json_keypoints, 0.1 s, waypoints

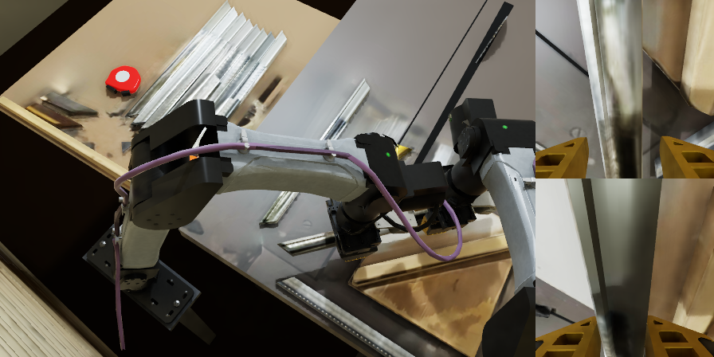R 364 -37 65, -15 10 -98, -65 -76 2, 22. L 254 53 75, 0 0 -100, -67 -74 0, 41. Camera -15 14 817, 33 25 -91, 59 -80 -1
{"right": {"points": [382.2, -49.3, 183.0, 378.3, -20.8, 64.5, 350.6, -53.0, 65.3]}, "left": {"points": [254.1, 53.6, 194.9, 233.4, 30.3, 75.0, 274.6, 75.6, 74.8]}}

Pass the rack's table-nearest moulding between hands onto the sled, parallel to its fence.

{"right": {"points": [383.9, -50.8, 184.3, 374.1, -31.6, 65.8, 361.1, -46.8, 66.1]}, "left": {"points": [251.8, 65.8, 238.9, 230.5, 43.0, 118.9, 271.3, 90.1, 118.9]}}
